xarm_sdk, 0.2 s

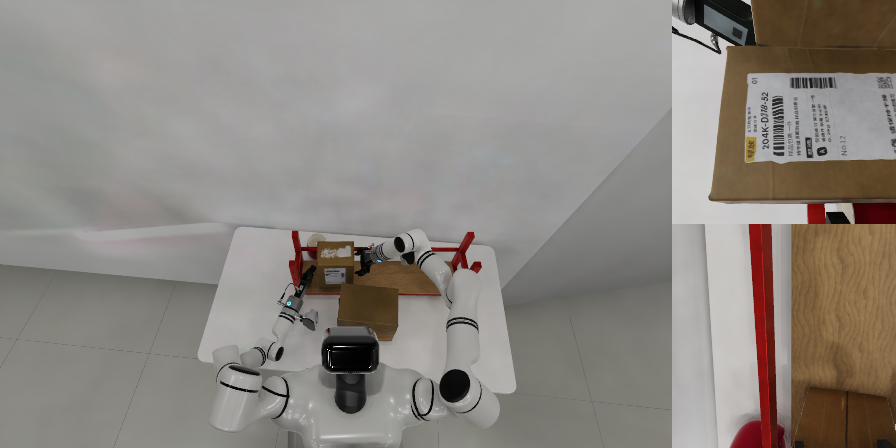R 496 -40 153, 24 42 -88, -96 -1 -26, 62. L 481 126 140, 93 -37 -3, -3 0 -100, 0. Camera -113 19 1331, 55 2 -83, 1 -100 -1
right.set_servo_cartesian([495.7, -40.2, 152.8, -163.2, 23.7, -82.7])
right.set_gripper_position(850)
left.set_servo_cartesian([481.1, 126.5, 139.7, -91.6, -0.4, -111.8])
left.set_gripper_position(0)

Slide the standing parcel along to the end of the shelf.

right.set_servo_cartesian([495.8, -40.2, 140.0, -163.2, 23.4, -82.9])
left.set_servo_cartesian([455.9, 130.6, 141.1, -91.6, -0.6, -111.5])
